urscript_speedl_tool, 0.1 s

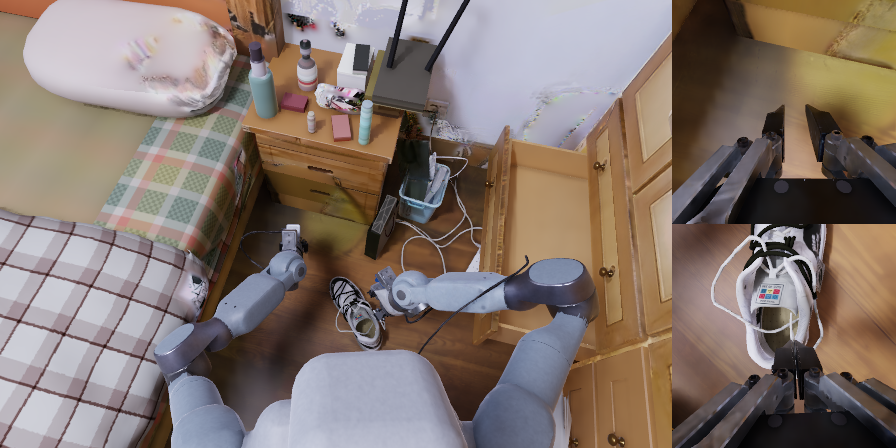R 143 1298 349, -19 98 1, 82 15 55, 3. L -124 1297 627, 0 74 67, 100 0 1, 19. Camera 1448, 1 88 47, 100 -1 0

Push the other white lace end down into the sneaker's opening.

speedl(in_tool([0.014, -0.025, 0.069, -0.03, 0.04, 0.01]), a=5) # right
rq_move(255) # right
speedl(in_tool([0.000, 0.000, 0.000, 0.00, 0.00, 0.00]), a=5) # left
rq_move(205) # left
